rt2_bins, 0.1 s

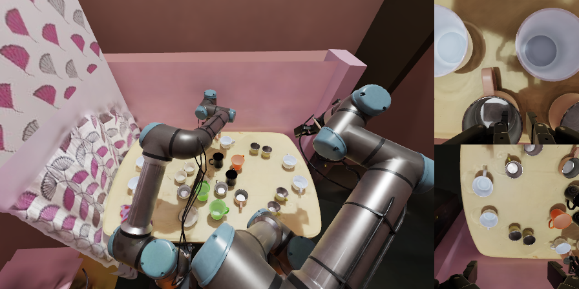R 376 -318 416, 48 1 -88, 0 100 1, 88. L 796 79 38, 0 0 -100, 0 100 0, 27. Camera -129 47 932, 67 0 -74, -1 -100 -1

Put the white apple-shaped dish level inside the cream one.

0 128 128 128 128 128 128 0 128 128 133 128 128 128 177
